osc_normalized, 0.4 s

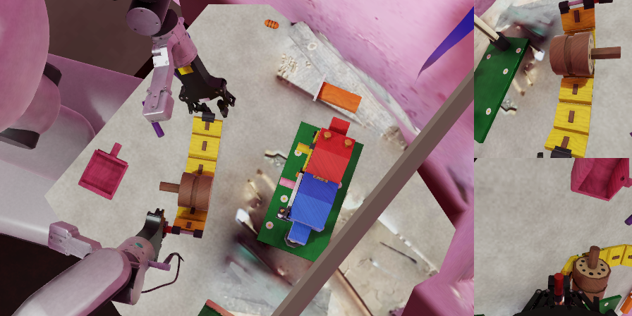R 303 -144 73, 5 39 -92, -12 92 38, 11. L 325 96 30, 52 -37 -77, -85 -32 -42, 26. Camera 459 -202 1343, -5 17 -98, 96 29 0

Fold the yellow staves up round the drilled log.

[-0.019, 0.120, 0.065, 0.278, 0.040, 0.002, 1.00, 0.000, 0.000, 0.000, 0.000, 0.000, 0.000, 0.24]
